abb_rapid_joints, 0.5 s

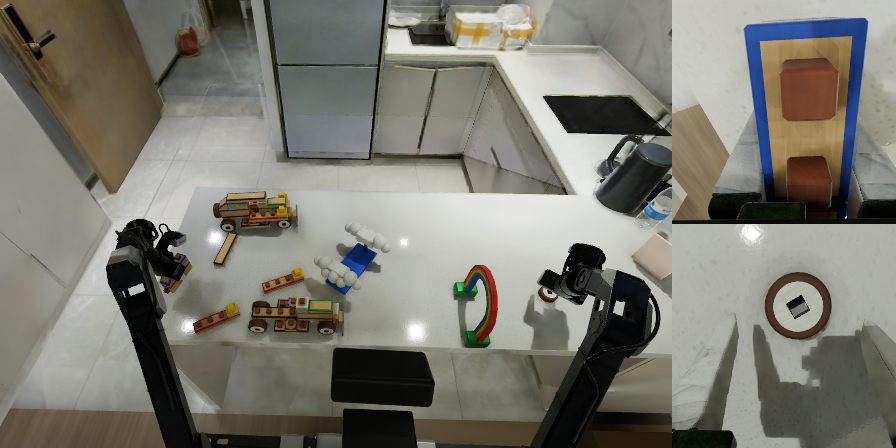R joints -27 132 -85 11 -4 8, 452 -573 56, 41 -29 -87, -58 -81 0, 74. L joints 27 146 -126 56 -11 43, 454 538 63, 25 -8 -97, -28 -96 0, 31. Camera -76 50 957, 64 2 -77, 4 -100 1
T_ROB_R: MoveAbsJ [-26.5,131.7,-84.9,10.6,-4.0,7.8], vmax, fine, tool0;
T_ROB_R: g_MoveTo 74.0;
T_ROB_L: MoveAbsJ [27.0,146.3,-126.0,55.6,-11.4,42.8], vmax, fine, tool0;
T_ROB_L: g_MoveTo 31.3;

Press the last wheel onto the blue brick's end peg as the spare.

T_ROB_R: MoveAbsJ [-26.8,137.5,-86.5,6.4,-4.1,7.7], vmax, fine, tool0;
T_ROB_R: g_MoveTo 75.2;
T_ROB_L: g_MoveTo 0.0;
